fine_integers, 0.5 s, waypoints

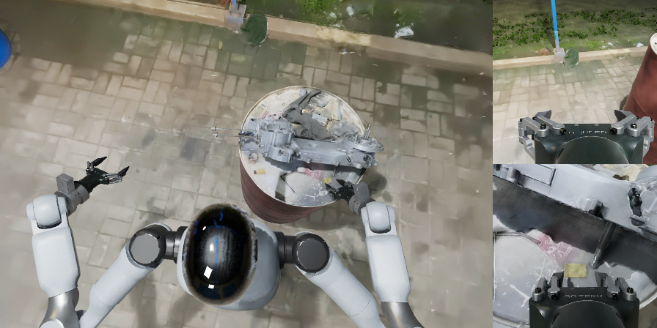R 281 -398 31, 56 22 -80, 38 -93 1, 51. L 297 472 143, 75 -29 -59, -35 -94 2, 102. Camera 8 -45 1130, 29 1 -96, 5 -100 0
28056,-39774,3080,-28178,-5548,-9543,5107,29714,47187,14311,26096,-4578,13235,10180

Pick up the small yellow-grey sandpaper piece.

28260,-38990,2423,-28115,-5482,-9421,5038,29714,47187,14311,26096,-4578,13235,10180
